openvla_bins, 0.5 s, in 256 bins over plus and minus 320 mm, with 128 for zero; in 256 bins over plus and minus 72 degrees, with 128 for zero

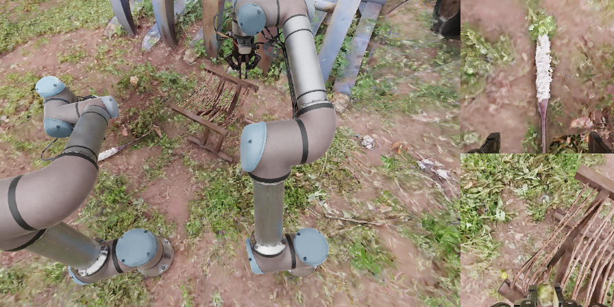R 51 -314 977, 3 61 79, -100 2 2, 19. L -570 -96 1070, 4 39 92, -51 -79 35, 88. Camera 1075, -2 -51 -86

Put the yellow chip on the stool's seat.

102 144 139 130 104 76 0 128 128 128 128 128 128 254
